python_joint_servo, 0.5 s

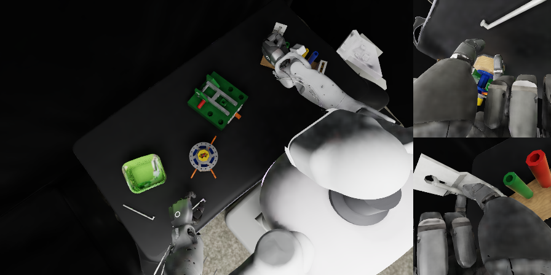R joints 26 -23 68 80 110 13 17, 572 -341 162, 56 -80 -20, -82 -57 -2, 3, tips -37 -90 189, -36 -100 190, -22 -78 94, -2 -80 88, 17 -86 79. L joints 53 -87 -22 104 -96 -40 5, 231 311 50, 4 -41 -91, 100 9 0, 26, tips -51 79 190, -50 114 191, -27 82 91, -7 83 86, 12 89 76. Camera 222 258 1208, 16 -11 -98, -59 -81 -1
right.servo_j([0.452, -0.409, 1.184, 1.400, 1.918, 0.224, 0.294])
right.gripper.move(0.003)
right.move_thumb(-0.037, -0.090, 0.189)
right.move_index(-0.036, -0.100, 0.190)
right.move_middle(-0.022, -0.078, 0.094)
right.move_ring(-0.002, -0.080, 0.088)
right.move_little(0.017, -0.086, 0.079)
left.servo_j([0.919, -1.521, -0.382, 1.810, -1.668, -0.705, 0.096])
left.gripper.move(0.026)
left.move_thumb(-0.051, 0.079, 0.190)
left.move_index(-0.050, 0.114, 0.191)
left.move_middle(-0.027, 0.082, 0.091)
left.move_ring(-0.007, 0.083, 0.086)
left.move_little(0.012, 0.089, 0.076)

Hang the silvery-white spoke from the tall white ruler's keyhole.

right.servo_j([0.452, -0.402, 1.180, 1.379, 1.917, 0.223, 0.275])
right.gripper.move(0.000)
left.gripper.move(0.028)
left.move_index(-0.050, 0.113, 0.190)
